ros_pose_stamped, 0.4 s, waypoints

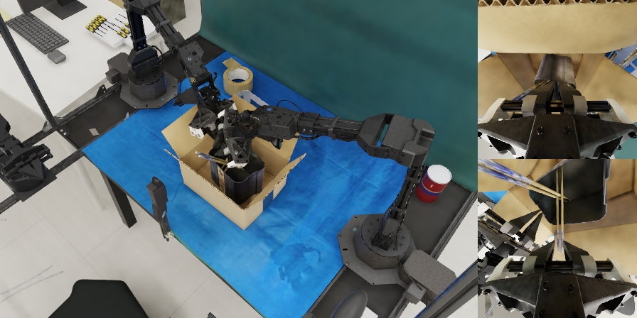R -127 -5 200, -20 52 -83, -56 -76 -34, 15. L -65 50 143, -4 -33 -94, 100 2 -5, 0. Camera -617 -523 1074, 46 41 -79, 67 -74 0
right_pose: {position: {x: -0.1269, y: -0.0050, z: 0.2004}, orientation: {x: -0.921, y: 0.261, z: 0.175, w: 0.233}}
right_gripper: {position: 0.0148}
left_pose: {position: {x: -0.0652, y: 0.0498, z: 0.1430}, orientation: {x: 0.688, y: 0.706, z: -0.135, w: 0.100}}
left_gripper: {position: 0.0000}

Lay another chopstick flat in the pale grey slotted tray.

right_pose: {position: {x: -0.1413, y: 0.0079, z: 0.1602}, orientation: {x: -0.921, y: 0.261, z: 0.171, w: 0.232}}
right_gripper: {position: 0.0154}
left_pose: {position: {x: -0.0637, y: 0.0523, z: 0.1381}, orientation: {x: 0.688, y: 0.708, z: -0.127, w: 0.092}}
